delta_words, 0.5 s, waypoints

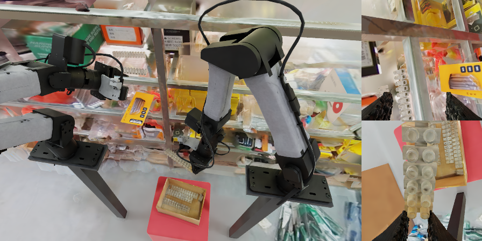R 58 695 321, -27 92 -29, 52 39 76, 20. L -187 444 505, 59 60 55, -27 78 -56, 50. Camera 1243, 0 78 62, 100 0 0

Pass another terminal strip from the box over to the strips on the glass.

R right 11 up 75 near 13 tipnear 15 cw 6 tipleft 5 close 12 L right 50 down 9 near 27 tipnear 4 cw 9 tipleft 2 open 1
